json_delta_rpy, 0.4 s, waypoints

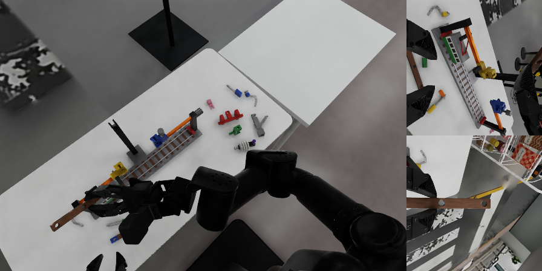R 513 156 375, 62 71 -34, 71 -32 63, 17. L 394 227 270, 67 -49 -56, -59 -81 1, 38. Camera 242 6 1053, 28 -27 -92, -69 -72 0

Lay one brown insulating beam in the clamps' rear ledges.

{"right": {"position": {"x": 64.2, "y": -78.3, "z": -93.6}, "rotation": {"roll": -12.2, "pitch": -15.9, "yaw": -13.9}, "grip": 0.00}, "left": {"position": {"x": 0.2, "y": -0.2, "z": 0.2}}}
